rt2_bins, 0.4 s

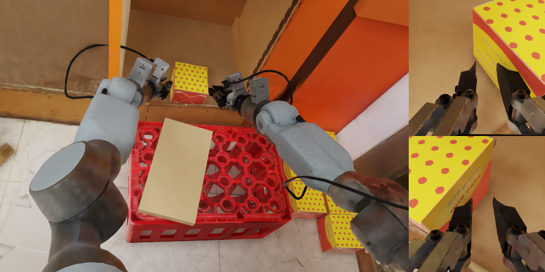R 777 -30 51, 71 40 -57, 49 -87 0, 21. L 782 109 54, 69 -45 -57, -54 -84 0, 21. Camera 120 215 863, 50 -22 -84, -3 -97 24

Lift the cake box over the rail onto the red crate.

0 128 131 128 128 128 128 199 128 126 128 128 128 128 198
